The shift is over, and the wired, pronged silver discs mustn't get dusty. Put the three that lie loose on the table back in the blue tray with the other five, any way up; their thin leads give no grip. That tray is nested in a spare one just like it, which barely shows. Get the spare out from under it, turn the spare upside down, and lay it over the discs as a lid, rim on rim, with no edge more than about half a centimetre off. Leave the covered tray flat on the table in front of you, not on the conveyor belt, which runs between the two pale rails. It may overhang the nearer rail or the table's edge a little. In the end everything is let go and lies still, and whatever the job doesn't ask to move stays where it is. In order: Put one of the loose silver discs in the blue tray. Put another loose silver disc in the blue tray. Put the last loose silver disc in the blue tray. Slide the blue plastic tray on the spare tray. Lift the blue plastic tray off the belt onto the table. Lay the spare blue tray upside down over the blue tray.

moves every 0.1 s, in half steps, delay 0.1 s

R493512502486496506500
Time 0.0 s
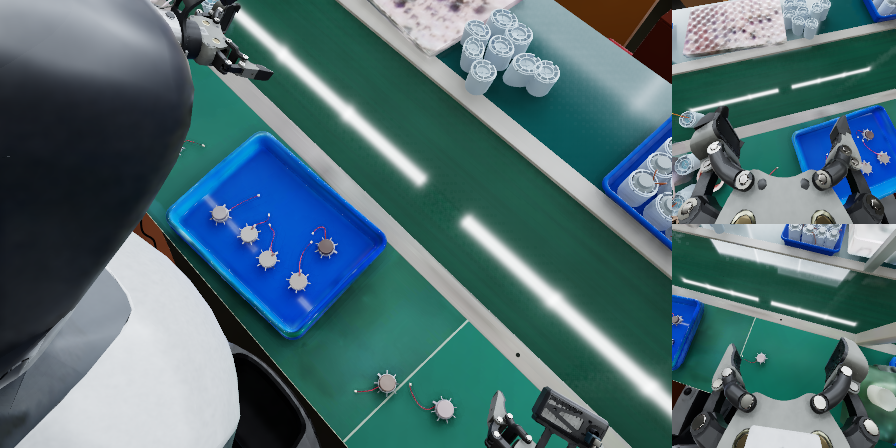C569 R568688256544557569585497448121e475676180 L471684398572558539547500412121e394680310

R484526502472490515500
R479532507466486515491
R477540506465488513491
R473548507465488516483e583470458
R470552507465486516488e593462453
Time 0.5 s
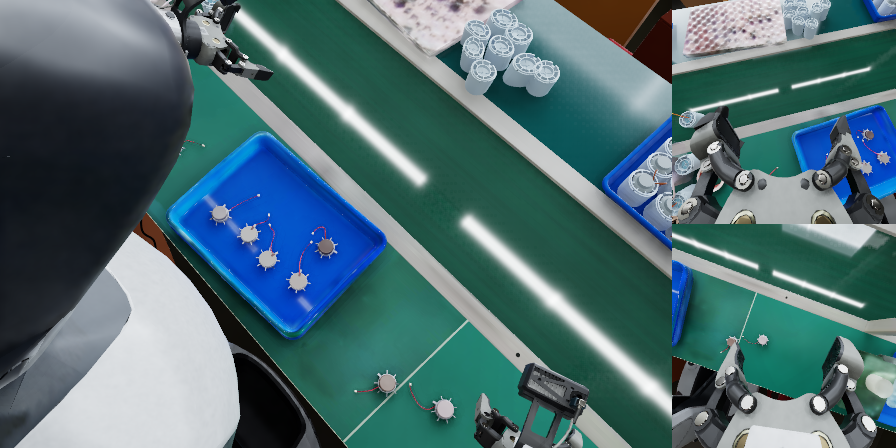C569 R562697257529579554590497456109e488675177 L471684398572558539547500412121e394680310

R469560500463484515483
R469560503466488515489
R470560507470490513484e572474495
R472560509475490512490e575470495
R473564502475490509486
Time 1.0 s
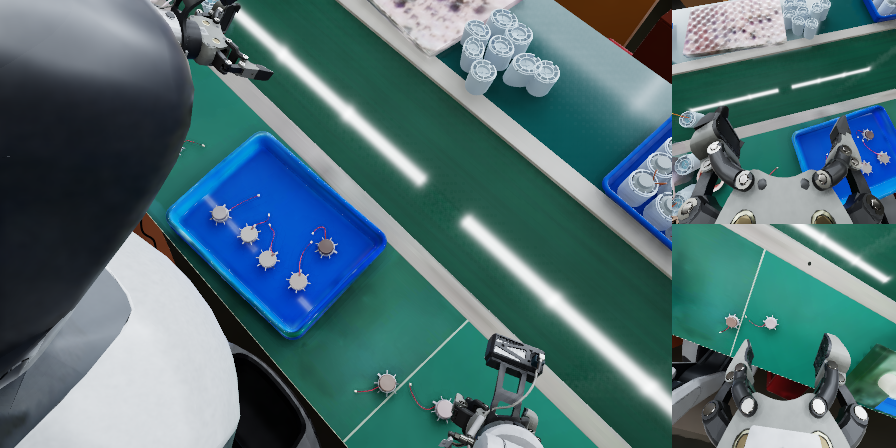C569 R554713258513594531594498466084e505669173 L471684398572558539547500412121e394680310

R472566503477492509490
R472560506483494509494e538490512
R476554507489496506500e538484504
R486548500490496502500
R489540500493498502500
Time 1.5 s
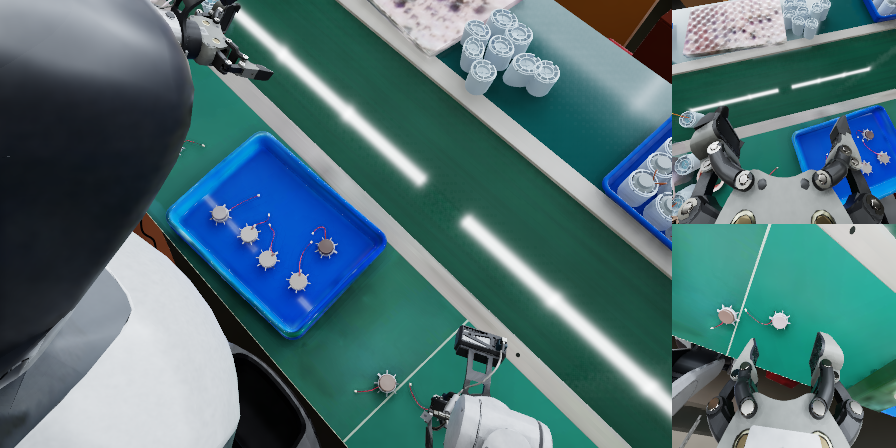C569 R548727259507598519596499471075e514666175 L471684398572558539547500412121e394680310

R492524503e527484498
R494520503e532476492
R501520496
R497520497
R497516500
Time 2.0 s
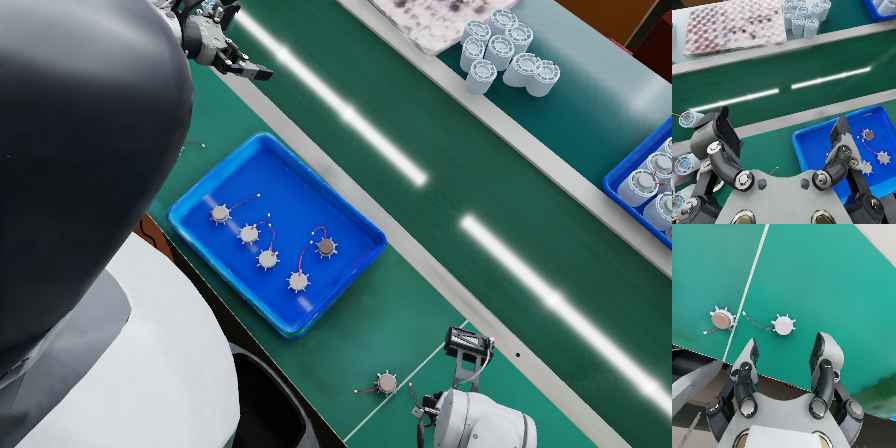C569 R546732260506598517596499471075e518664175 L471684398572558539547500412121e394680310

R496514501e521484498
R496514501e527480498
R503512497
R501512499
R500512500
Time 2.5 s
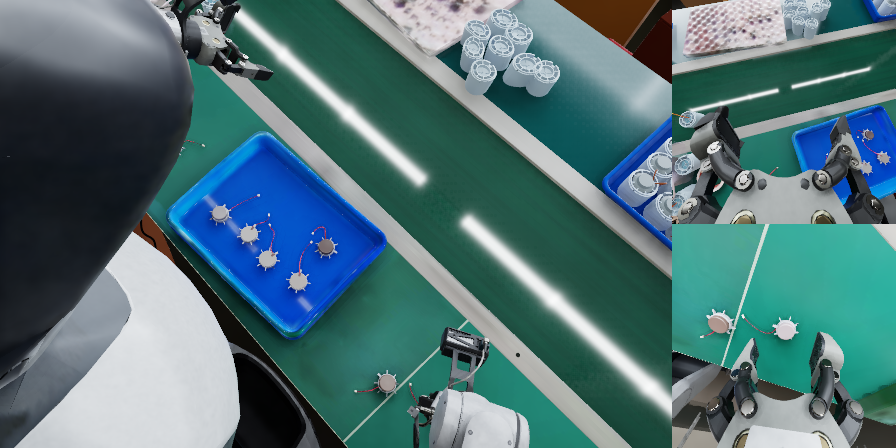C569 R545736260506598517596499471075e520662174 L471684398572558539547500412121e394680310

R499506501e511492500
Re513490498
hold
hold
hold
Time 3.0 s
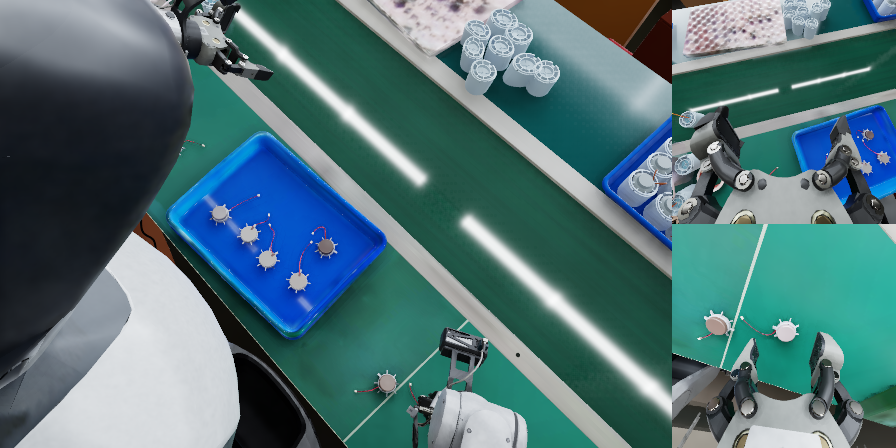C569 R545737260506598517596499471075e521661175 L471684398572558539547500412121e394680310

hold
R500506497
R499514496
R497522492
R496522493
R496518496e510494501
R497516500e513494504
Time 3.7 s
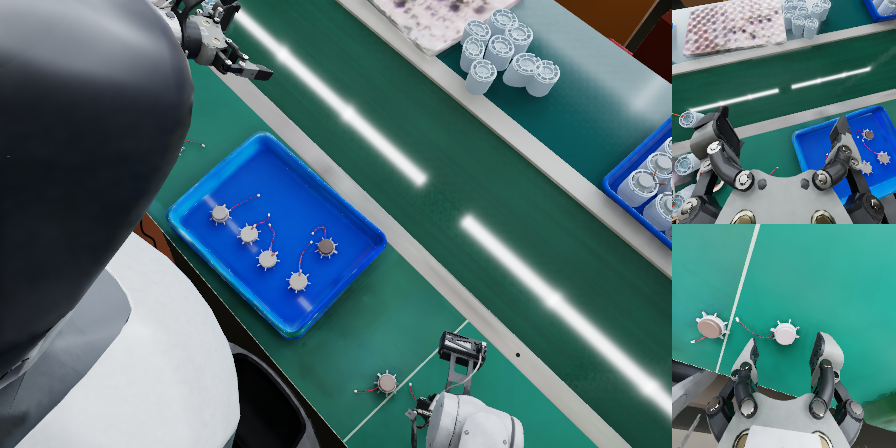C569 R545741260506598518596500471075e521661174 L471684398572558539547500412121e394680310

R504516499
R503514500
R501510501
R499506501
R500506503499500501460
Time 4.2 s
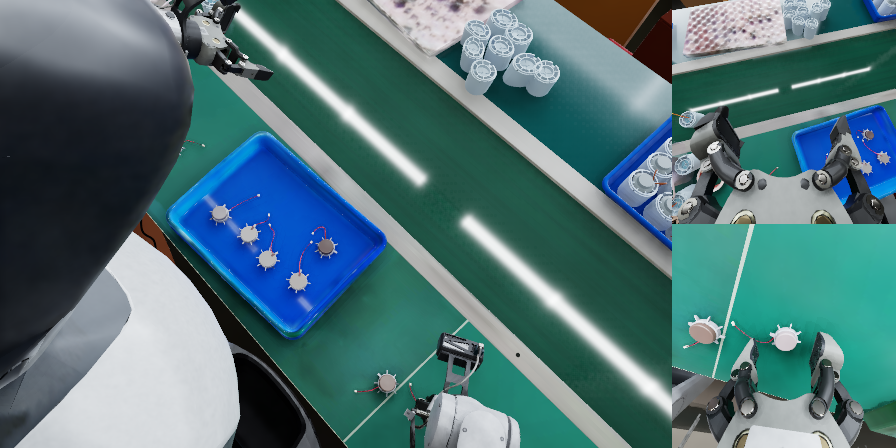C569 R545743259506598517596499471075e522661175 L471684398572558539547500412121e394680310

R499508501499500501460
R501512499500500500460
R498514493499500501460
R497514492496500501462
R497514489496500501462
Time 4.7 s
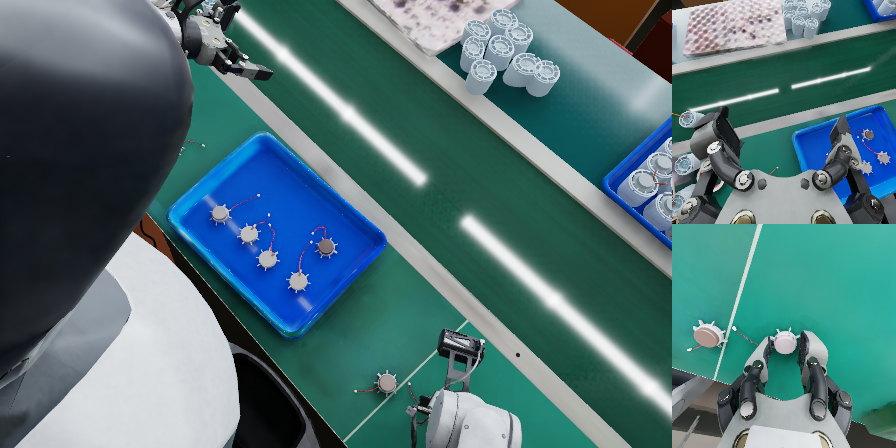C569 R546743261506598519596500471038e522662176 L471684398572558539547500412121e394680310

R497514489496500501462
R496508487
R496504487
R494502486
R500500500500500500490
R500500500
hold
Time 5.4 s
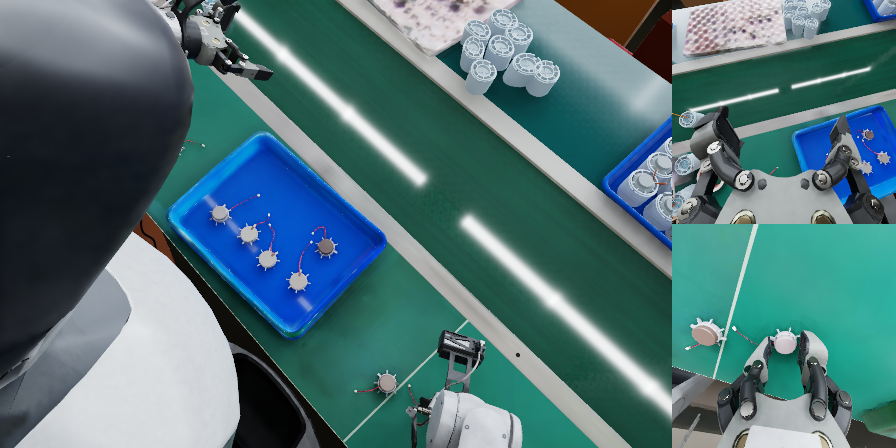C569 R546743261506598518596500471038e522661176 L471684398572558539547500412121e394680310

hold
hold
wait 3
R489476511
R479450524
R485454527
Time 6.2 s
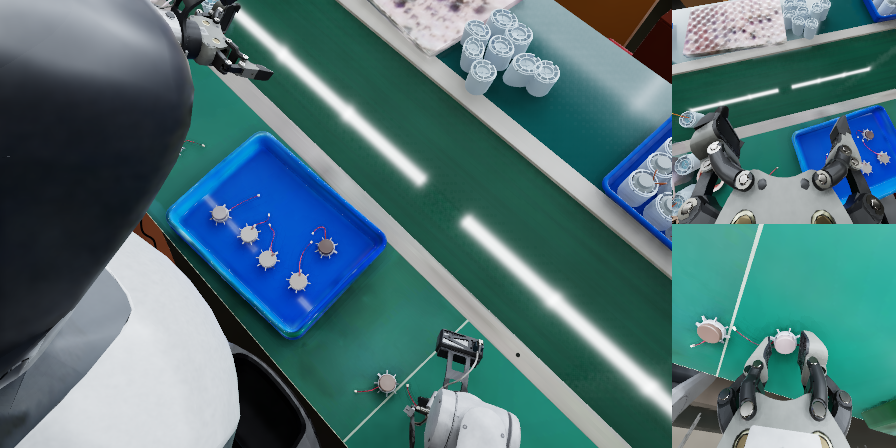C569 R543739262505598517596500471038e523662177 L471684398572558539547500412121e394680310

R478466537501496499490
R465470547500494500490e517510534 Le483498506
R457466559501494501490e522510541 Le482496507
R458470557500494500490
R454476561501494499490
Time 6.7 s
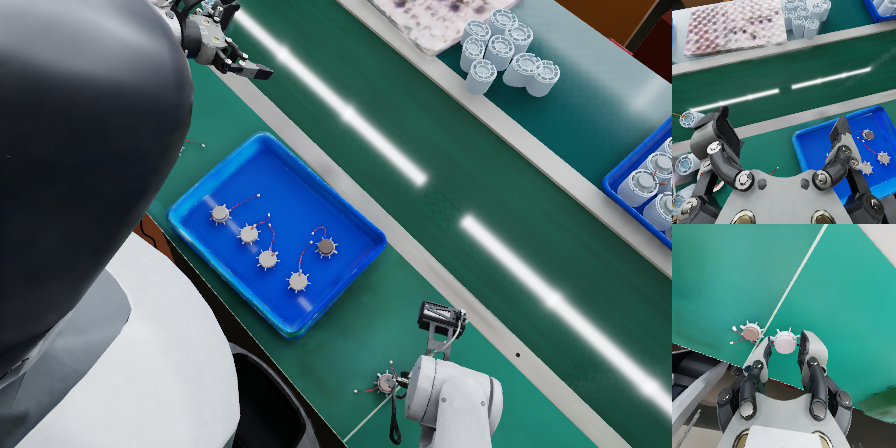C569 R536731272505599516597499475038e526664184 L470684398572558539547501412121e392679311

R453478563503492500490
R451480562501492501490e519508555
R453482563501494501490e526502559
R457486559501494499490 Le486498506
R457488559501494499490 Le486496506
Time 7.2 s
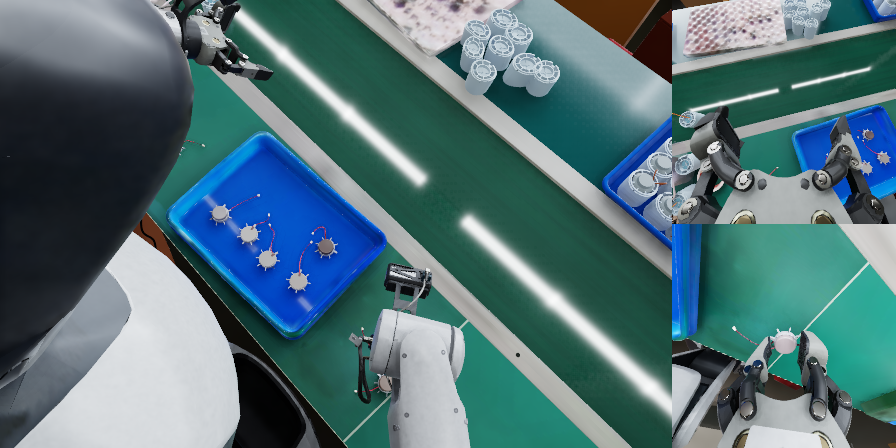C569 R524727286504598517598499480038e529667197 L471684398572557539548500412121e391679311

R451490562500492500490
R451490562501494501490e522494569
R454490561500494500490
R457492561501492499490
R456494560501492499490
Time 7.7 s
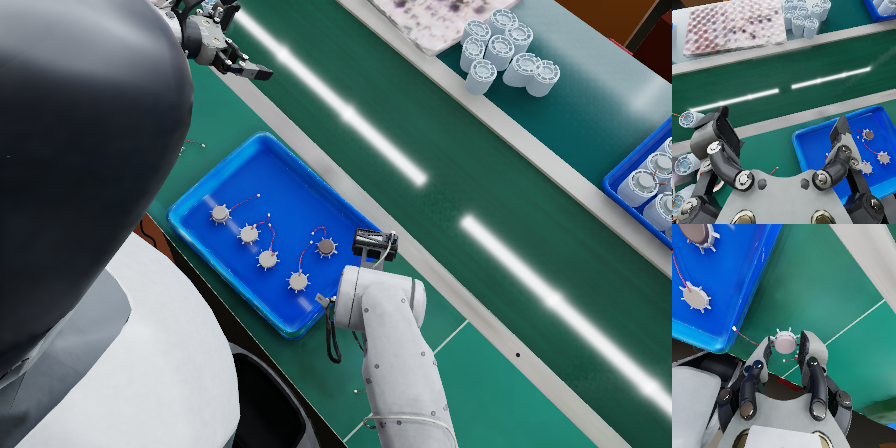C569 R514726298503598517599500485038e530668211 L471684398572558539547500412121e390679311

R454496559500494500490e505490572
R453498560500494500490e502486575
R456498560501494499490 Le487498504
R453500560501494499490 Le486496506
R451502562500494500490
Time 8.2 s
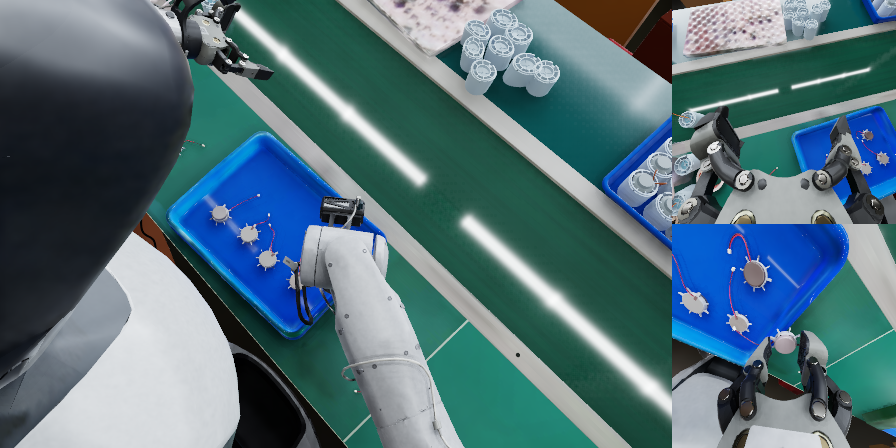C569 R502726313502598518600500490038e529666229 L471684398572558539548500412121e389679312

R451504559500494500490e490480574
R451508559500494500490e490474574
R458510560500494497490
R458510557500494497490
R454514556500494500490
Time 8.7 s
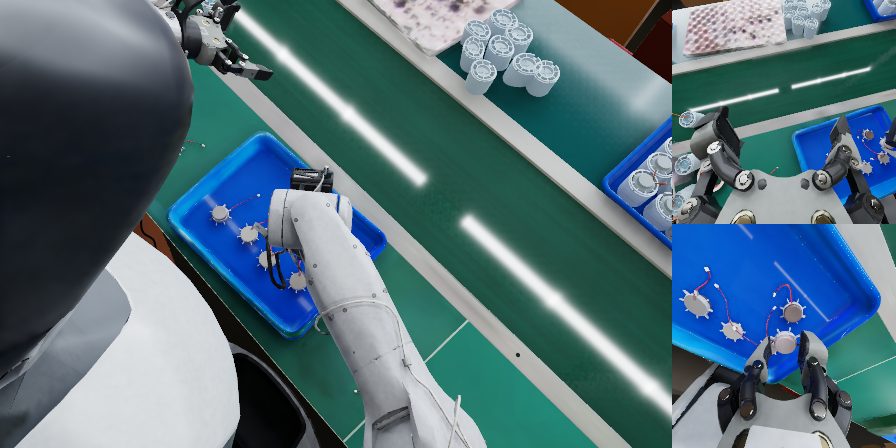C569 R490729327501599517600500495038e523664245 L471684398572558539547500412121e388678312

R454520556500494500490e464482560
R458528546e468482553
R471532539
R483532523
R487530510
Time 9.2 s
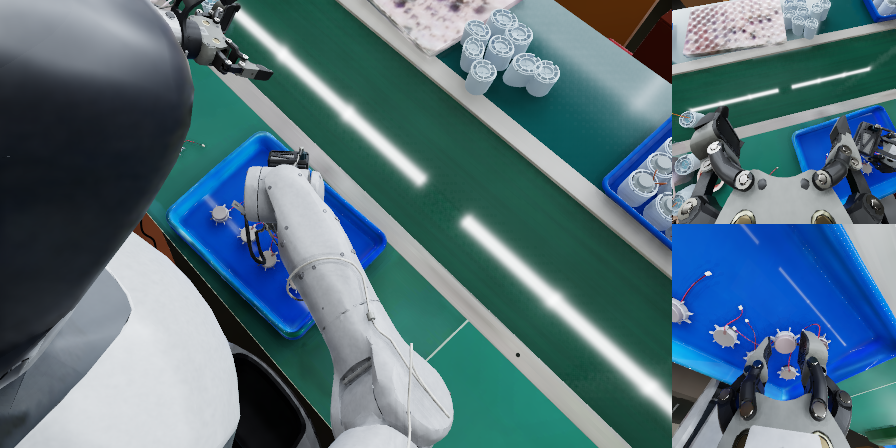C569 R482736337501598517600500497038e515662255 L471684398572558539547500412121e388678312

R494518503500500500515
R496506501500500500515
R499500501500500500513e507490507 Le490498504
Re507490507 Le490498504
R515476487 L479518493500510508500
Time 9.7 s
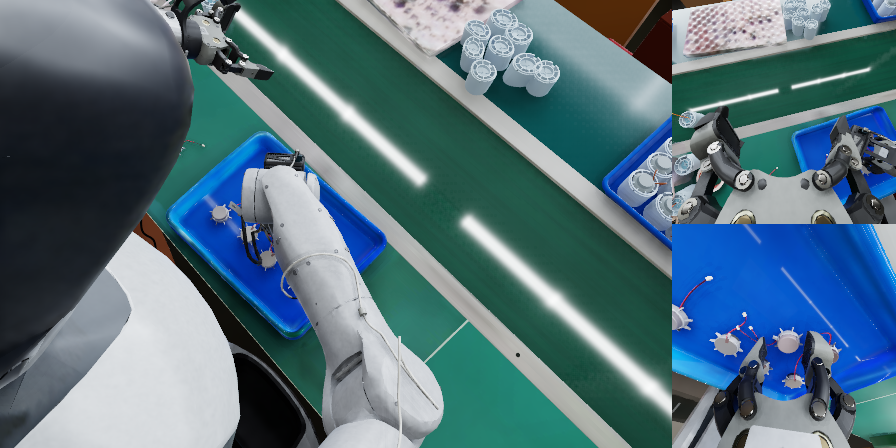C569 R481738337500599517600501498051e515662255 L471684398572558539547500412121e386678313

R522452469 L459536488499520516500
R521460476 L459532496499514516500
R528474468504502499500 L460530498499512513489
R533478449504506499500e560484458 L459532491499516513489
R539478440503506497500e564480451 L450540494499514516492e442474516
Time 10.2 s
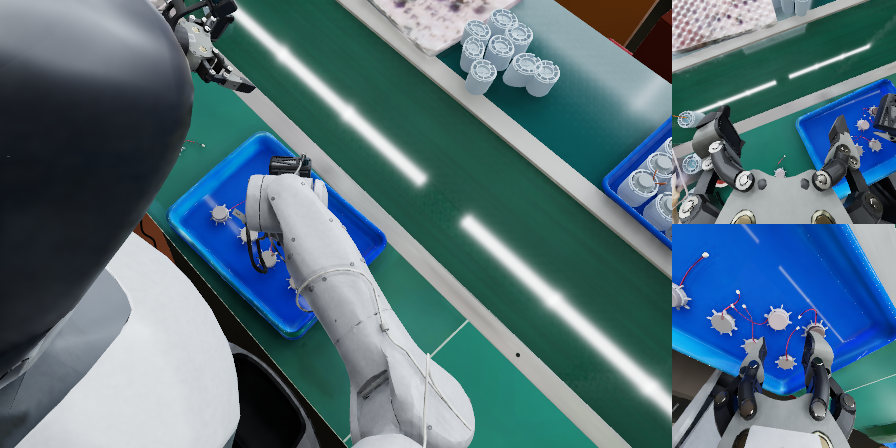C569 R485730329500598519600501495051e524660249 L462691395570566528533504406112e378675316

R544482440504504496508 L452540492499516516489e437468519
R543486439504506499507 L450544488497518517490
R540492436503508500505 L452542489499516516493
R540494436504508499505 L450542491499516516490
R540496436504508499500e539486432 L450542491499516516491e442458522
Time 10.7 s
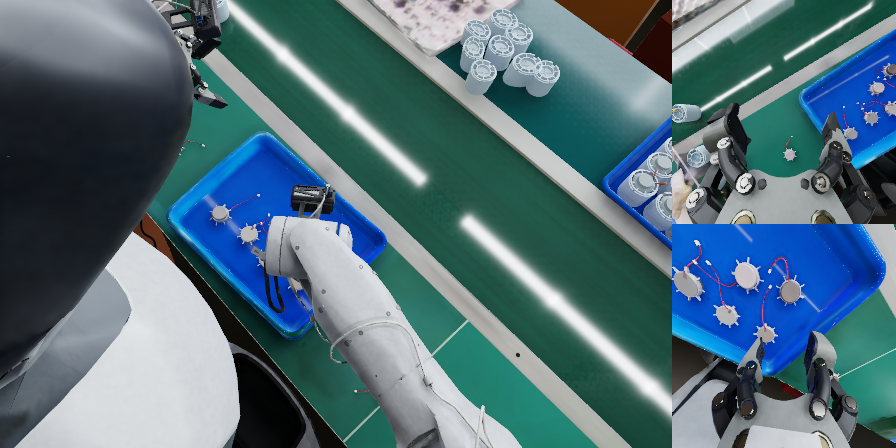C569 R494726314502597522600500491060e536658234 L450701392565574517518506402098e367669319

R539496437504506499500e534486433 L452540492499516516494e437450525
R542498437503506497500 L449546487497518517490
R541500434503508497500 L450548485499518516490
R540502436504508499500 L453546488499516516493e462460519
R539504434504508499508 L453544488497516514491e459452527
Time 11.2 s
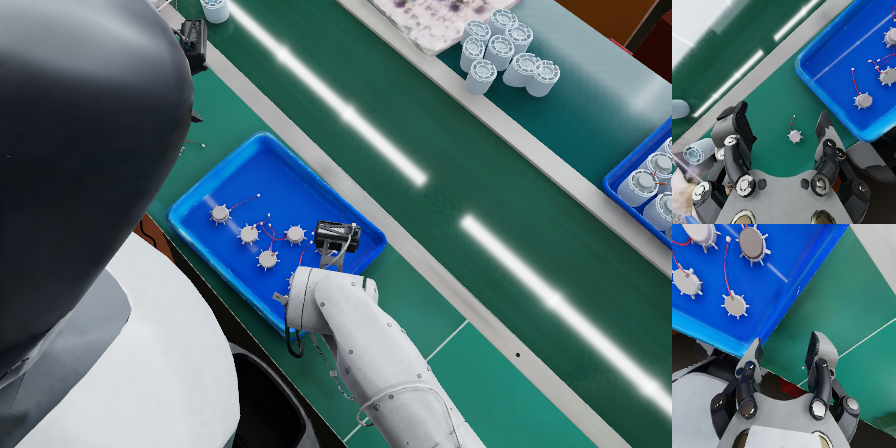C569 R504726299505597526599499485062e542655216 L439711389557582507502507400084e357660323

R540508433503508500508 L447548488497518517492
R539508434503508500505 L452548487497516517494
R539512434504508499500e490492410 L456546488499516516495e482468521
R539514434504508499500e483492408 L457548489500518514500e476452533
R534518433503510500500 L453548488499518516500
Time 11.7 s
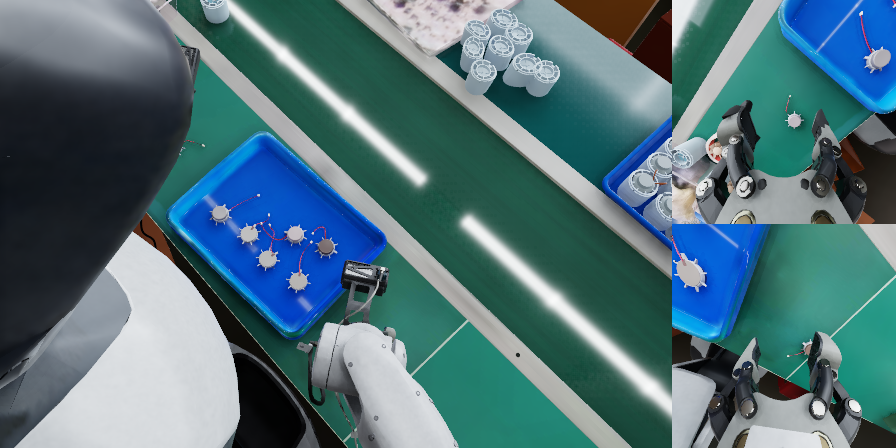C569 R513728284507595530598499479070e542651197 L427722386547588499486506401073e351652329

R533518440501508499500 L459546488497516514500
R528518449501506499500 L469538492497512511500e495466531
R523516459501506499500 L473532493497510511500e495468531
R512510476 L482520496500506508500
R510512484 L489518497500506506500
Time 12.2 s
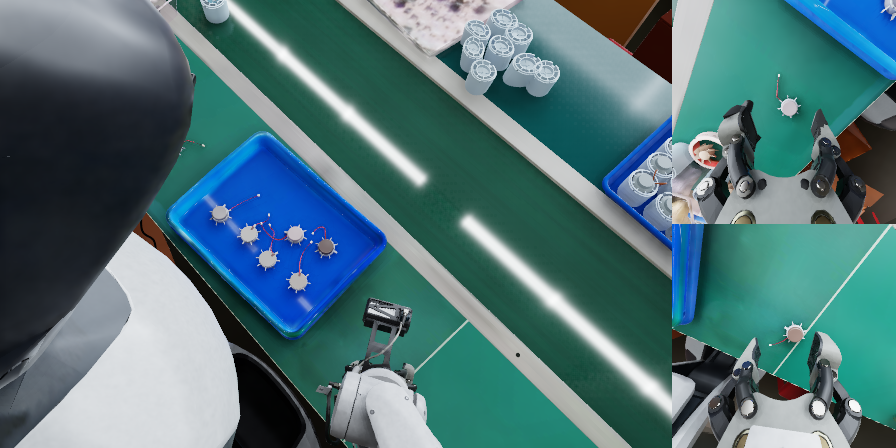C569 R519732273510595531596499474070e540647184 L420731384538592493476502403073e349644336

R510516490501502501500 L493518499500506503500e502474527
R511518486 L493518499499506504500e500466534
R508514489501502499500 L489514497500506506500
R506512491e490504487 L494512497500504503500
R506512491e490504487 L497510500500502503500e505476524
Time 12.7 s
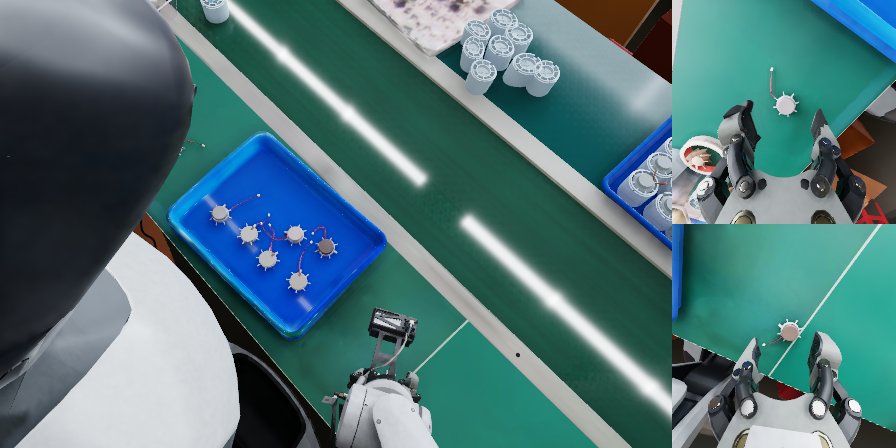C569 R520735271510594533596499473070e539647181 L418735383535593491472501404073e349639340

R506512491500504500500 L497510500500502503500e506468531
R507510493 L493510502500506506500
R507510490 L494510500
R506506494 L499504501e506478520
R503502497 Le505476518
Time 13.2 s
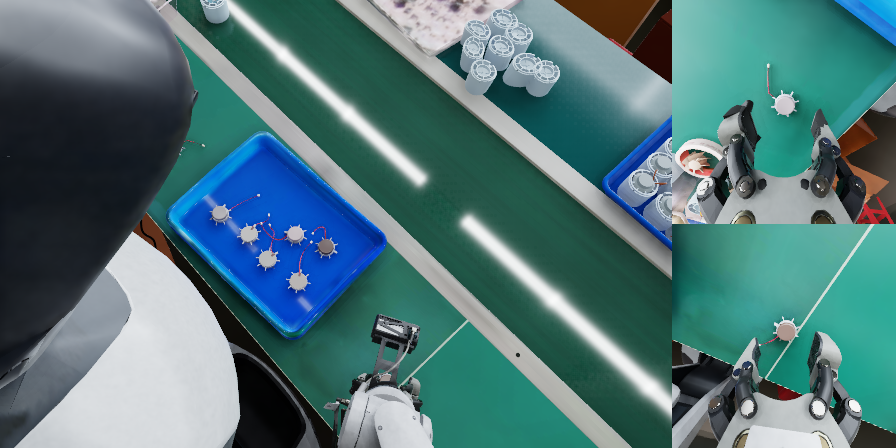C569 R521737269511594533596499471070e538647180 L418737383533594490470500405073e350636344

L497500503
hold
hold
hold
hold
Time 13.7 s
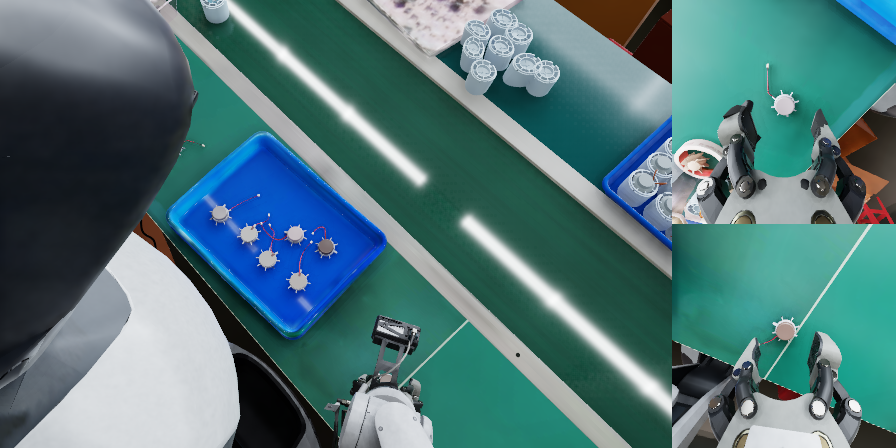C569 R521737269511594533596499471070e538647179 L417737383533594490470500405073e351634346

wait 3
R500508497 L497506500
R500516497 L494514500
R497520497 L496518499
R496520499501500501500 L497518500e509492514
R496518499 L500516500e509486517
R497518500 L499514501
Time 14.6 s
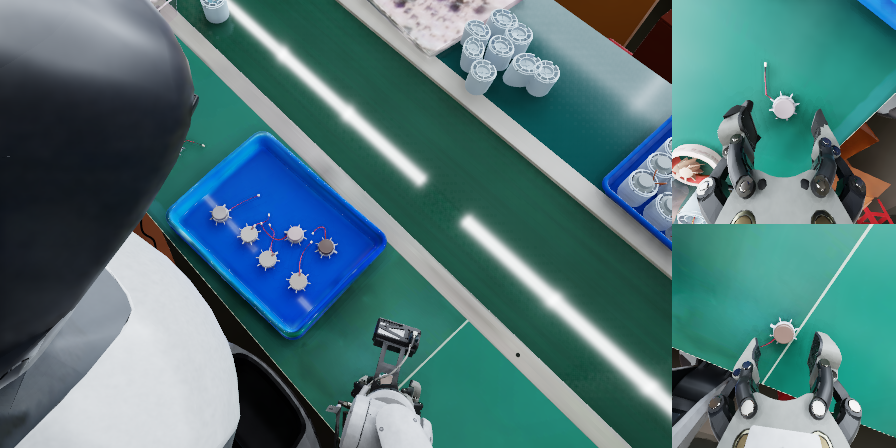C569 R522741269511594533596499471070e537648180 L416741383533594490469500405073e352635346

R497516506 L506516500
R497514506 L507514498
R496512504 L504510499
R497510503 L503508500e506500506
R497512503500500500460 L500508497500500500460e506494508
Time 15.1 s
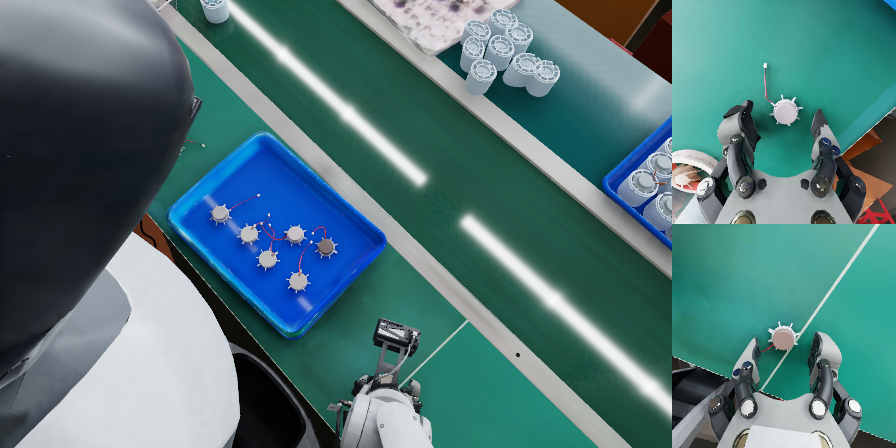C569 R522743270511594533596499471070e537650181 L418744384533594490469501405073e353636347

R497510500500500500460 L497512494501500501460
R494506492499500501460 L493510487497502503460
R493508485496500501460 L490512487497500503460
R491510483494500503461 L490512487497500503463
R491510486496500501461 L490512487497500503463
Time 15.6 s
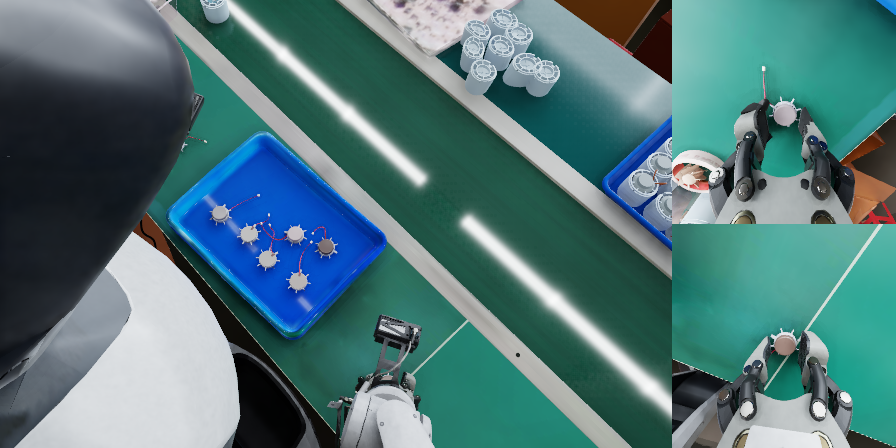C569 R523743271512593535596499471039e537650181 L419743385534594491469502405037e354635348

R493510487496500501461 L490512487499500504463
R493510487 L489510489
R493508487 L487506487
R493508487 L486504489
R500500500500500500490 L500500500500500500490
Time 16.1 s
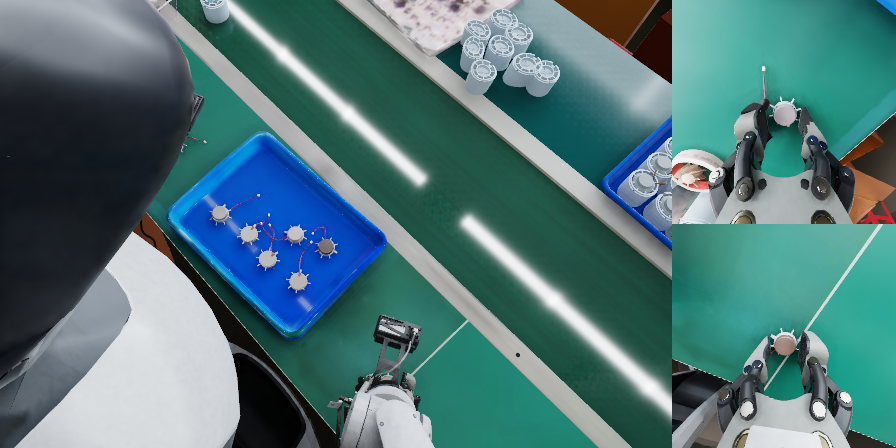C569 R523743271511593535596499471039e537650181 L418743384533594491469502405037e354635348

L500500500
hold
hold
hold
hold
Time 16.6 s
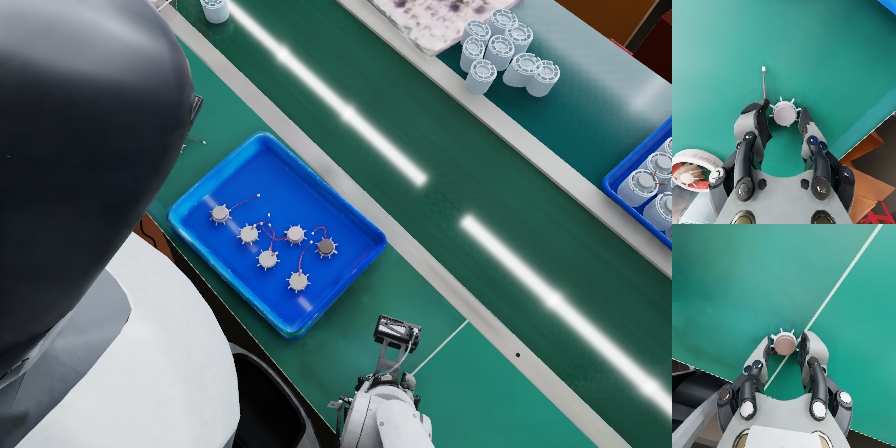C569 R523743271511593535596499471039e537650182 L418743384533594491470502405037e354634348

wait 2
R495474511
R489448526
R493454527
R489464543
R480466553 Le504488510
R471458570 Le504486513
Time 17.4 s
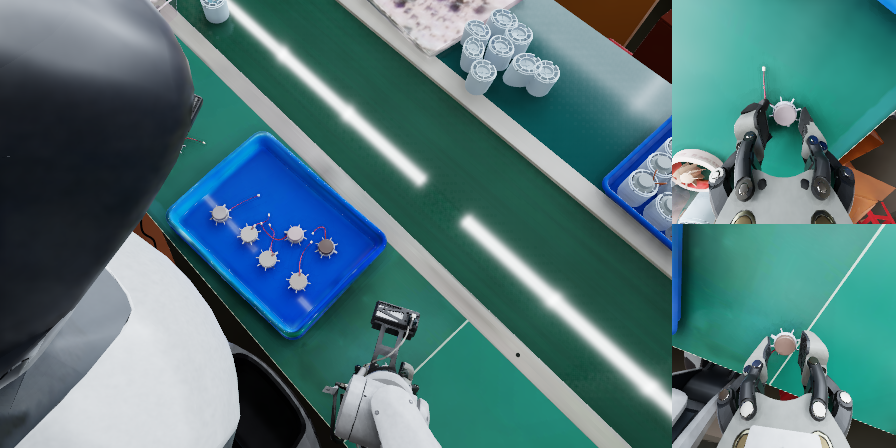C569 R520734278512594533595499470039e538652186 L418743384534594492470502405037e354634349

R471464573
R471470575e490542562
R471474575e484544565
R469480575
R469484575500500503490
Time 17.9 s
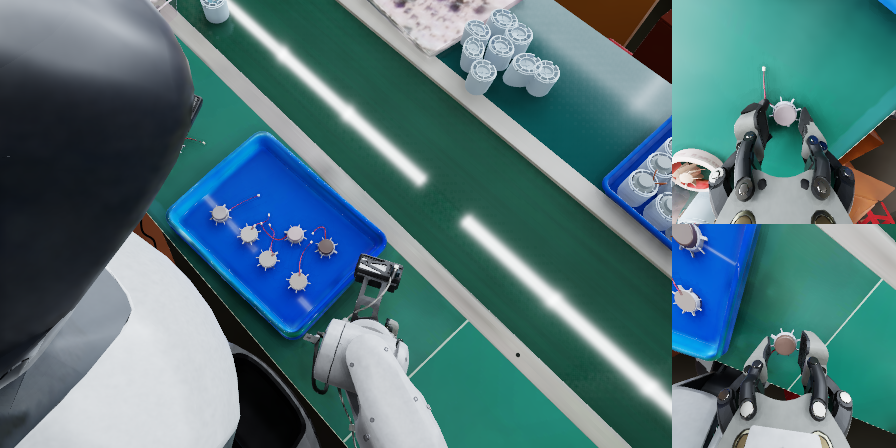C569 R514728294512593534596499471039e537659201 L418743384533594491470502405037e354632350

R470484577
R470486577e480528575 Le504490510
R469490575e474526573 Le506490511
R466490575
R469492575
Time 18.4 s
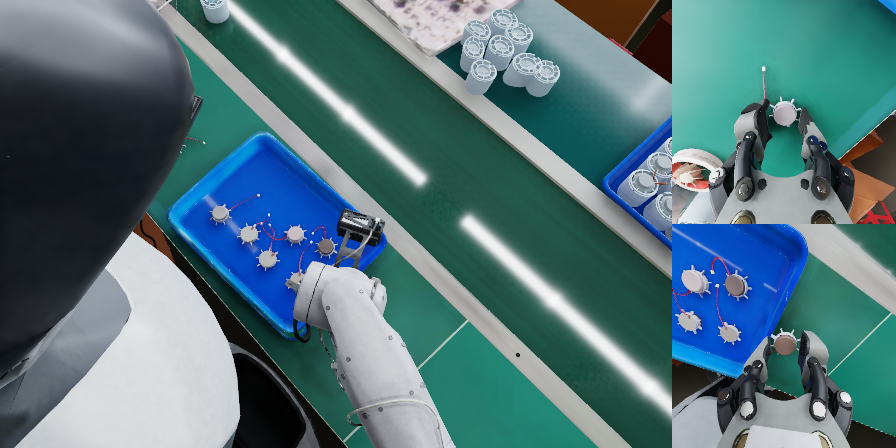C569 R507726311511594533596499471039e533665219 L418743384533594491469502405037e355631351

R470496577
R469498573
R469502573
R469506573
R469508573
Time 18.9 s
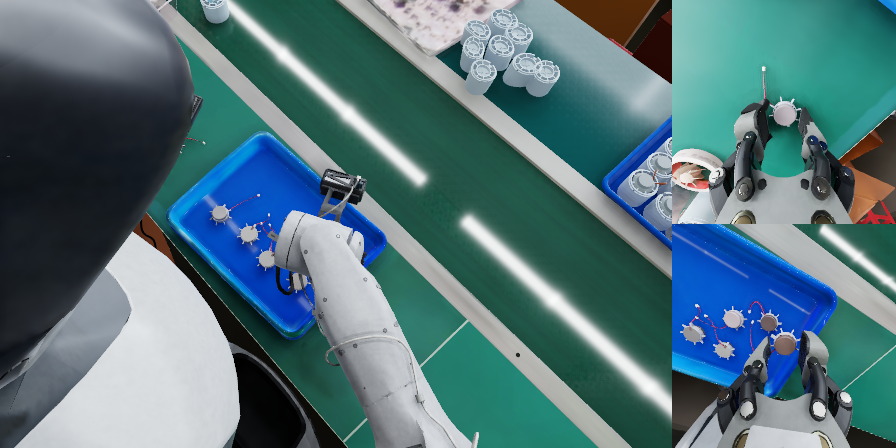C569 R501727329511594533595499470039e526666236 L418743384533594491469502405037e355630351

R468514570499498501490 L508476494500502500490
R468522570 L517452488499504501490
R473522565e441506552 L521442490500506500490
R478520546e451508533 L534448483501514499490e504460515
R479524527 L543454473500520500490
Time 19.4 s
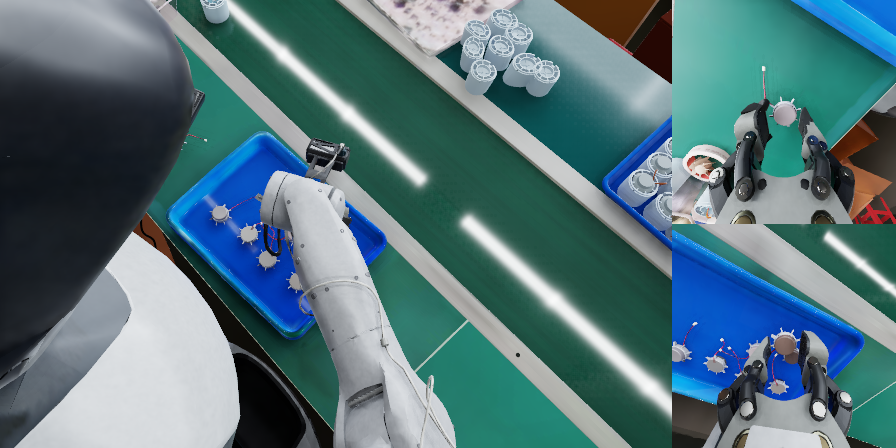C569 R495732344511594533596499471039e516667248 L422734381532594489465501406037e354625353

R486524520 L553454468500522500490
R490520513 L559462468501524499490
R493516507 L565470465501524499490
R496516504 L569476464500524497490
R496510504500500500514 L572484461500524497490
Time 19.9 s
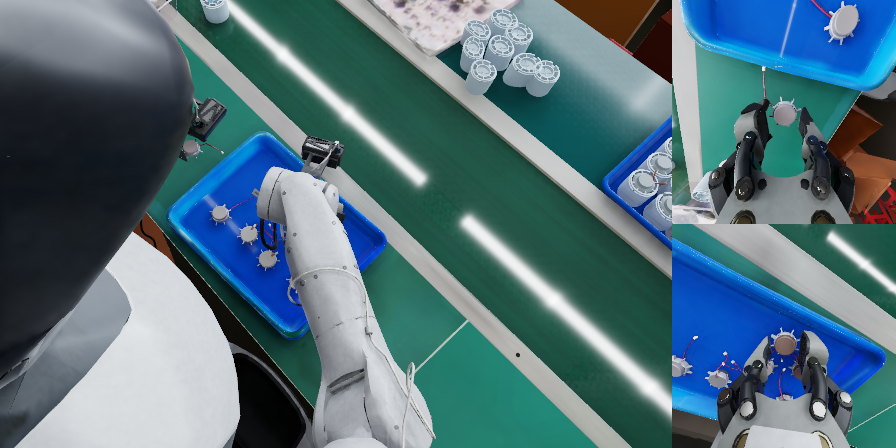C569 R494737347511594533596499471039e511668251 L434727371528594482446500416037e357627355

R496502501500500500510 L570492462500524497490
R496498501501500501509 L572496458499526496490e540542511
L569508464500524497490e545538513
L562518465501522499490
L562524465500520500490
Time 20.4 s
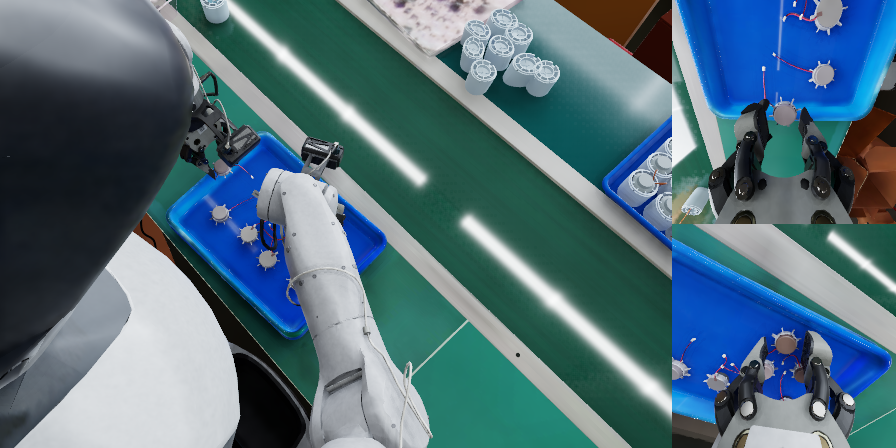C569 R494738347511594533596499471048e511668251 L449728361524594477429500429037e366638356

R501472487500502503500 L548530474499512499490
R504446473500506503500 L535536484e534518508
R508452480e521504478 L517528491e521498512
R512462467502512507500e519510466 L507518498
R511468446499522516500 L506516503
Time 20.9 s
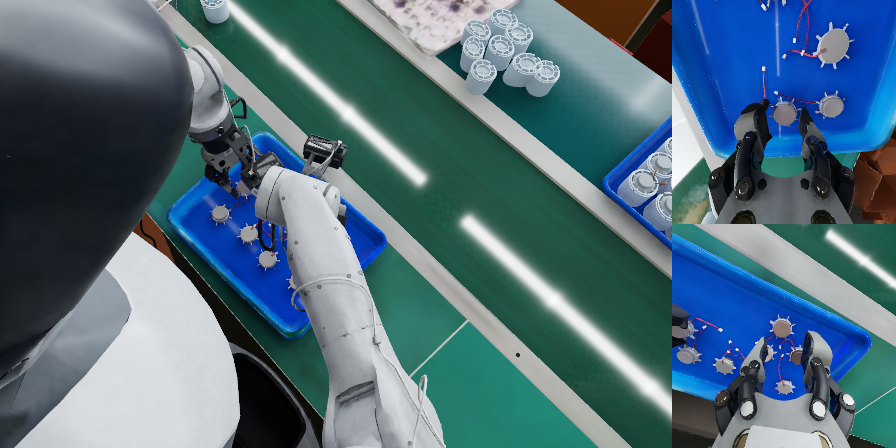C569 R494729341509594532594502466048e515668247 L456736357522594475426500433037e373644357

R511480463500516511500 L506512503
R509486470500512508500 L504506501e510484515
R507484462499516510500 L504504501e510478518
R512482453499520513500 L500500506501500501515
R512486453500520514500 L501498504501500499515
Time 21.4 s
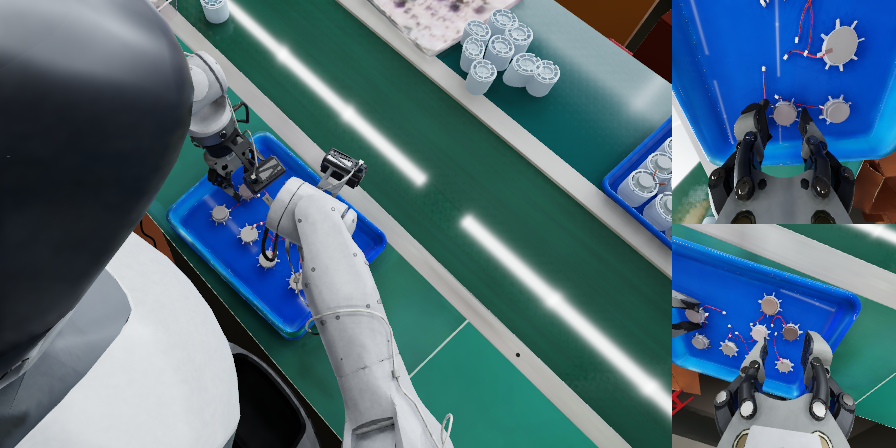C569 R497724331505595531587511452048e519671237 L456738356522594474426499433038e375642359

R512490450500522514493 L503498506501500499514
R511494446499524516493 Le506484511
R509500453500522514494 L514476503e510476518
R508504463499520513500 L524450507
R501508473499514510500 L551446508501500504500
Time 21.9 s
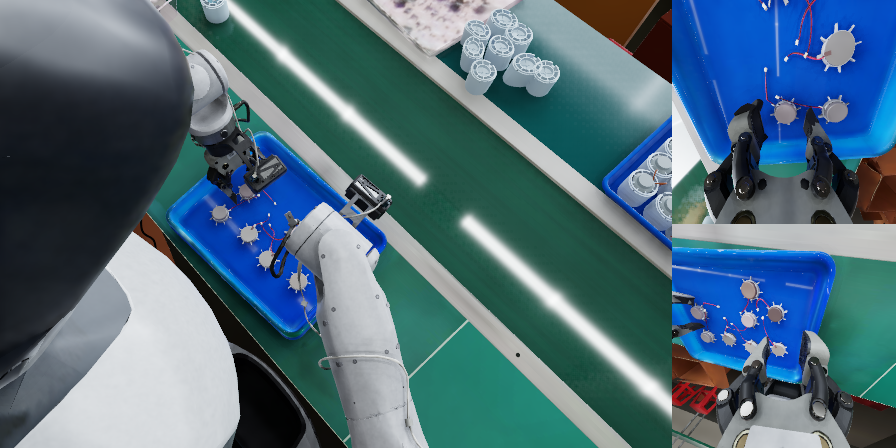C569 R500723320500595531574521437041e518675226 L458734357522594475426499433051e378640361

R501508482500512508500 L564456506502498510500
R501506487500508506500 L569464503499498507500
R503506489499508504500 L568472505500500508494e574498519
R501504490499506504500 L571480507500498511494e588494519
R497504492500504506500 L569480506502498510500
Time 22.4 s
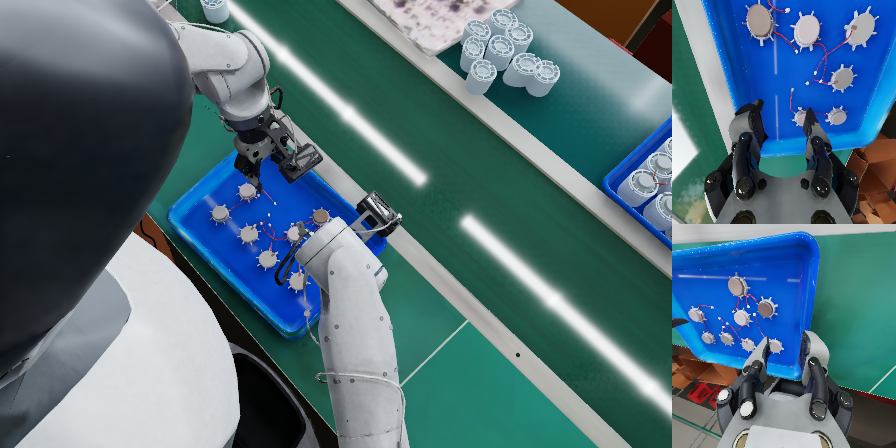C569 R500724317497595530569524431041e514678221 L473727357513596474428491432047e392641364

R497502494 L565486508500498511494
R500502497500502500500 L561492506500498511495
R501500499 L557494505500498508500
R499500499500502503500 L547496504499500507500
L528496502e542482502
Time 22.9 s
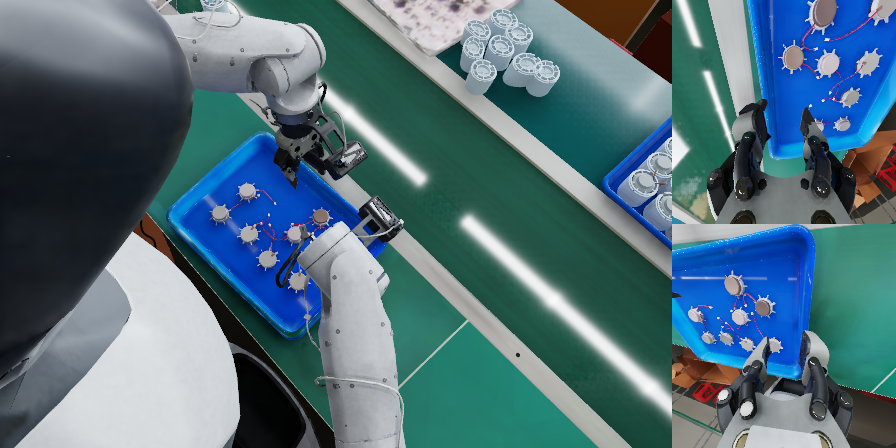C569 R500725316496595531567525430041e513679220 L486725358504596474430484431042e410641365

L523500503500498503500e535482504
L518504507503498506500
L521506504500498506500
Re486506500 L518504501
Re484506499 L514504503500500503500
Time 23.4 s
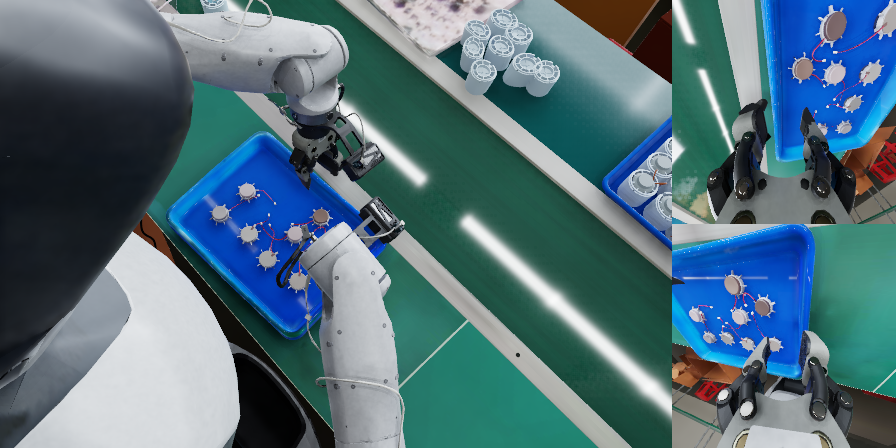C569 R501725316496595531567525430041e512679220 L490727358500596473431481430042e419639364

L513502501
L514502500500500503500e525486500
R501500499 L513502501e525484500
L511500505
L507498504
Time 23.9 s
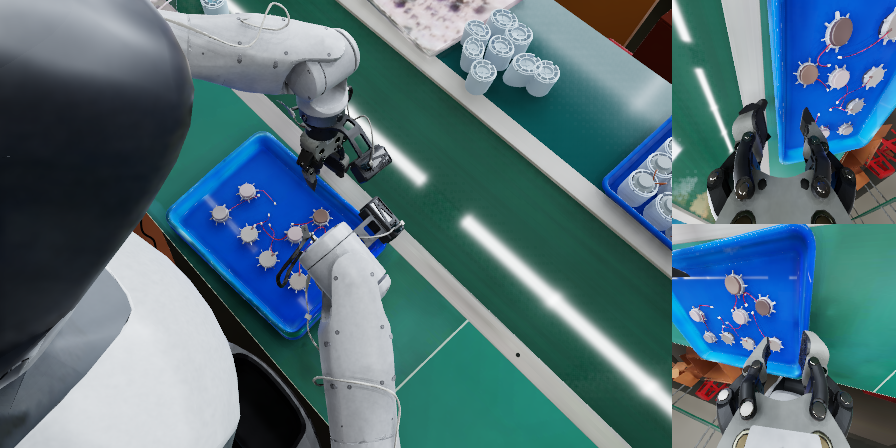C569 R500725316496595531567526430041e511679220 L492728358498596474431479430042e423638363

L504498501
L504498499
L504498499
L503498500
L504498501
L503498500
L503498500
L503496500
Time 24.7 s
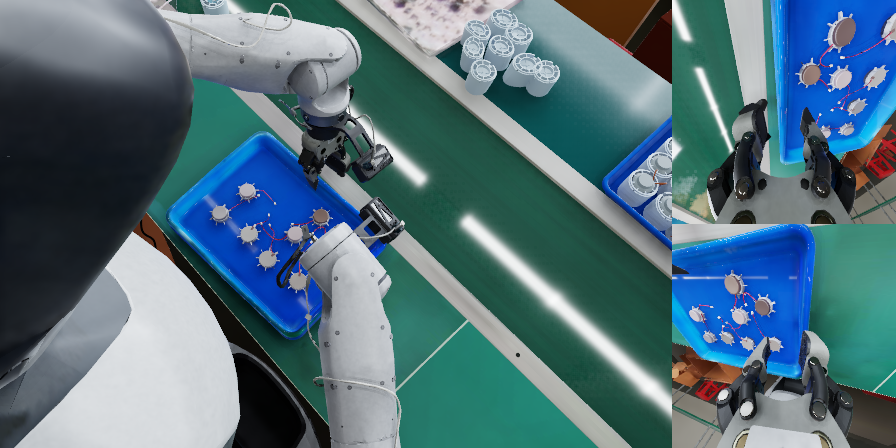C569 R500725316496595531567526430041e511679220 L493728358498596474431480430042e424638363

L503496500
L503498500
L503498500
L503498500
L503498500
L503498500
L503498500
L503498500
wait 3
L504516501500500500488
L504532501500500500488
L499534499499500501492
L496526496
L497514497499498501469
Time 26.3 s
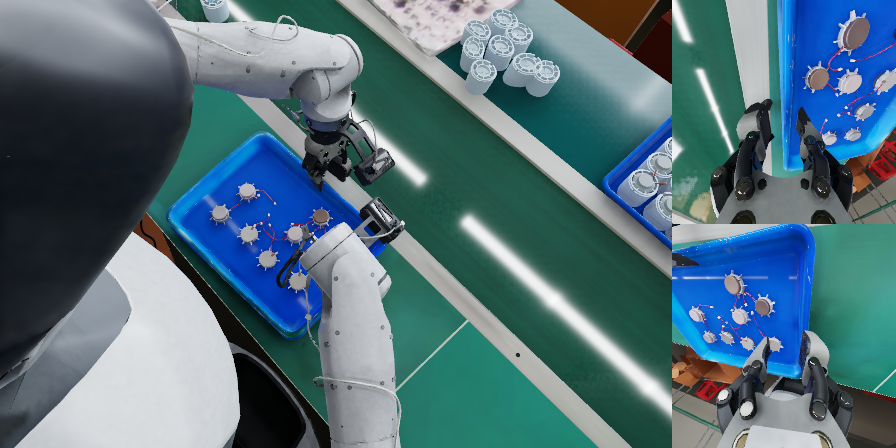C569 R500725316496595531567526430041e510679220 L494733358499596474431480430031e426640361

L497508497499500501469e506490503
L497504500500500500481e506486506
Re489504500 L497504503501500501492
Re489504500 L496504501501500501492
R496500501 L496504501501500501492
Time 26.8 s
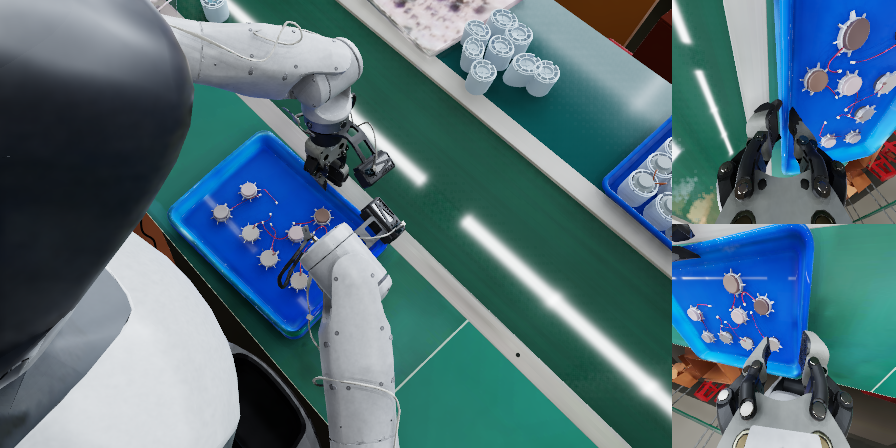C569 R501725316496595530567525430041e510680220 L494733358499596473431479430008e426638362

L487502513501488501492
L481502526501476501492
L467502537500466503492
L461502540500462503492
L454502539501460501492
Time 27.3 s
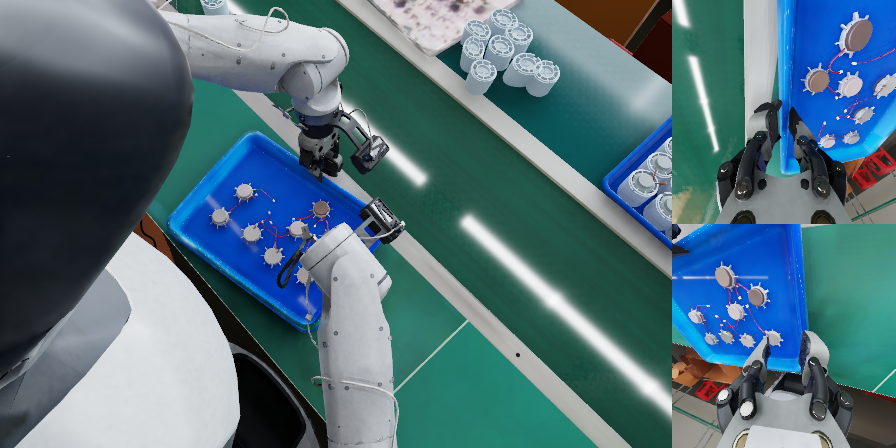C569 R500725316496595531567525430041e509680220 L490733364504596474448479417009e420638364

L452502535500460500492
R499500501 L449504529499460501492
L448504528499460501492
R494502506e480506506 L448504522499460501492
R492502509e477506509 L445504519499460501492
